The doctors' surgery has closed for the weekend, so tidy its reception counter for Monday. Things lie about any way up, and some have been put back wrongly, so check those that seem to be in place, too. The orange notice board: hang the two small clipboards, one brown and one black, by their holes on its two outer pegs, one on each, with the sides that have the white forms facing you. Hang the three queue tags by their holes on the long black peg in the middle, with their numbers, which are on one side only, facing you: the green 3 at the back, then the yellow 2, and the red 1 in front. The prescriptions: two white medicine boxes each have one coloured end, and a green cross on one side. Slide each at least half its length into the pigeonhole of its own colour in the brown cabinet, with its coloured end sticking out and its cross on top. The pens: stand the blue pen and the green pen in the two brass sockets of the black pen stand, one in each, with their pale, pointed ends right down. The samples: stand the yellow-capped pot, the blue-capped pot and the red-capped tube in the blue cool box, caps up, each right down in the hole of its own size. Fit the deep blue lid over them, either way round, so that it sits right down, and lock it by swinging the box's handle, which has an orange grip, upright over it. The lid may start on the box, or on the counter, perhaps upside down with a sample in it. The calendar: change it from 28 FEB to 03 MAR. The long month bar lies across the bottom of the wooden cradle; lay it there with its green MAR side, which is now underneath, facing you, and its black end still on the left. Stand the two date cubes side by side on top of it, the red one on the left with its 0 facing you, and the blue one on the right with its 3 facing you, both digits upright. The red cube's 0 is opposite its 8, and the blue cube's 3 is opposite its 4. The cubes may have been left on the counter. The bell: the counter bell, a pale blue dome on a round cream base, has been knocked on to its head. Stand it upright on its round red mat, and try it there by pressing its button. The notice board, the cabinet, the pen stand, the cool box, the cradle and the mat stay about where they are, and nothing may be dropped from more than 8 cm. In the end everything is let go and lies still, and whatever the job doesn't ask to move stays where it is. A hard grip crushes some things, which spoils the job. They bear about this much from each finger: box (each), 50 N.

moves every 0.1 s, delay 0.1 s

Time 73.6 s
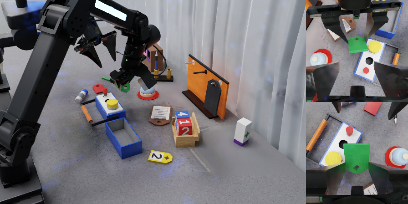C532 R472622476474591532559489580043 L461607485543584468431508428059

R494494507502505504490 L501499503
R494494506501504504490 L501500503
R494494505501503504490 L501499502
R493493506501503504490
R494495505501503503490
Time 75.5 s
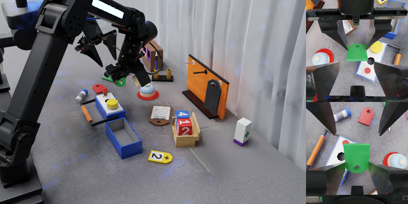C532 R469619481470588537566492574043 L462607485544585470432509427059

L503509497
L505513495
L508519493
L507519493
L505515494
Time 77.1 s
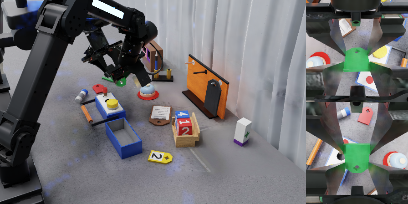C532 R469620481470588537567492574043 L466615482543585469432508427044

R499499500501499501513 L499502501
R499499500501500500509 L499501501
R503501500 L500498498
R504501501 L500498497
R503501500 L500498497
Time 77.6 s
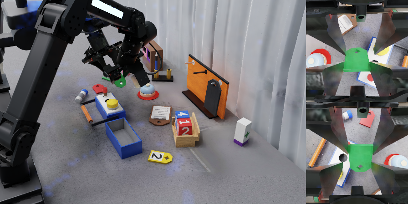C532 R468619481468587537566492575054 L466617483542586472432509427044

R504497499 L500499497
R504494497 L499500497498501500490
R509487494500500499500 L497503489493504502490
R513482491501501497500 L496505481489506503490
R522484490503501492505 L497507478488510502490
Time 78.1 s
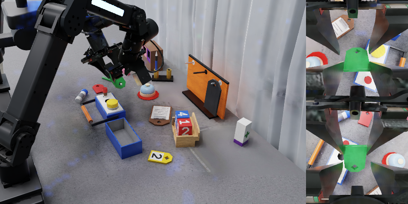C532 R470616480470588538567491574054 L465617480540585465430504429044

R529488491504502487505 L499507479489513499490
R536494493506502483500 L506507487495515494490
R540496495507503481500 L511506495500515489490
R542495497508503480500 L516504502504514485490
R542495497508503479500 L517503505506514483490
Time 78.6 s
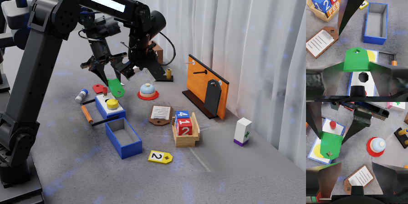C532 R484612476491589545565471570059 L466621474536579450417502444044

R543494497509503479500 L518503507508514483490
R543494498509503479500 L518503507509514483490
R541494499508503480500 L518503507510513483490
R537494500507502481500 L518503507510513483490
R527497503505501487500 L517503508510513483490
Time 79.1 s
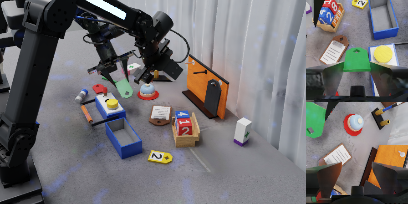C532 R502610473519581555557445562059 L473623477544575451411529464044

R519500505504501491500 L517503509511513483490
R511503505502500495500 L517502509511513483490
R506505504 L517502508511513483490
R503503502 L517502508511513483490
R503500501 L516501508512512483490
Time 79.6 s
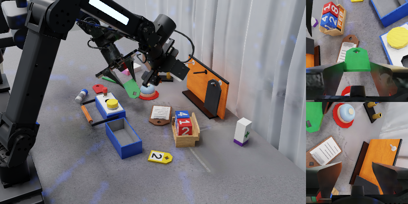C532 R508611475526577558552438559059 L479625480552572453416553488044

R503499501 L512500506508508488490
R503499501 L511500505508507489490
R503499501 L510501505508507490490
R502500501 L511500506508508489490
L508500505505505492490
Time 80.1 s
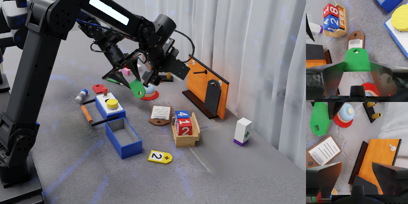C532 R508611475527577558551437559059 L483626483558568455426567506044

L508500504505505492490
L508500504506506491490
L509500505508507490490
L508499504507506491490
L506499503504503494490
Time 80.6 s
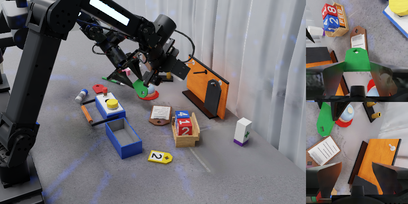C532 R508611475527577558551437559059 L486627484561566456434573518044

L505499502502501496490
L503499501
L503500501
L502500501
L503499501
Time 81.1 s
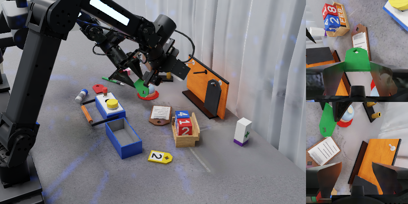C532 R508611475527577558551437559059 L487627485562565456437575521044

L502499500
hold
L505501504505504495490
L508502507510508490490
L511502508513510486490
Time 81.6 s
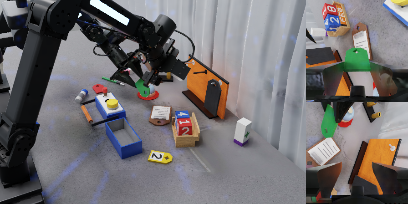C532 R508611475527577558551437559059 L488627486564564457441576526044

L512500508514510485490
L512499507514510485490
L511499508514510485490
L511499508515510485490
L511499508515510485490
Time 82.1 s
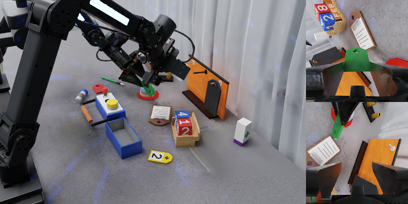C532 R508611475527577558551437559059 L492629490571558460463579549044

L510498507516510485490
L510498507516510486490
L510498506515510486490
L510498505515510485490
L511495502514510484490
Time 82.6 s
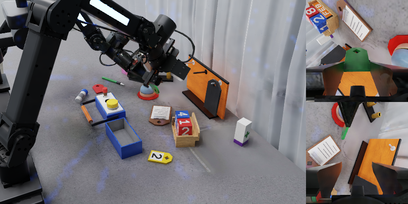C532 R508611475527577558551437559059 L497630494577552462488569571044

L512492500513511484490
L513489498512511483490
L513489495512511483490
L512489494512511483490
L511488493511511483490
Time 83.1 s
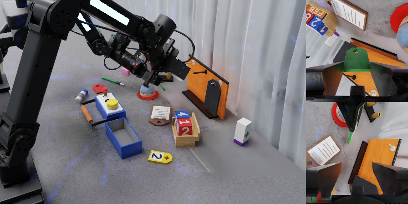C532 R508611475527577558551437559059 L502627494582540459515553583044

L510488493511511483490
L509489492511511483490
L508489492512510483490
L507490492512510482490
L506490491512510482490
